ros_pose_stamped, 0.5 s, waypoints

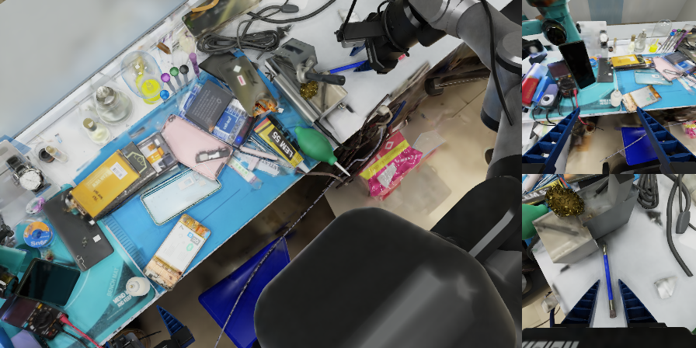R 357 -457 25, 22 34 -91, 84 -54 0, 33. L 246 225 145, 81 -10 -58, -13 -99 0, 101. Camera 155 13 1157, 14 -13 -98, -68 -73 0
right_pose: {position: {x: 0.3569, y: -0.4568, z: 0.0251}, orientation: {x: -0.859, y: -0.468, z: -0.181, w: 0.099}}
right_gripper: {position: 0.0332}
left_pose: {position: {x: 0.2459, y: 0.2253, z: 0.1453}, orientation: {x: 0.887, y: -0.057, z: 0.457, w: 0.028}}
left_gripper: {position: 0.1010}

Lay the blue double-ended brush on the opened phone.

right_pose: {position: {x: 0.3566, y: -0.4568, z: 0.0111}, orientation: {x: -0.859, y: -0.468, z: -0.182, w: 0.099}}
right_gripper: {position: 0.0328}
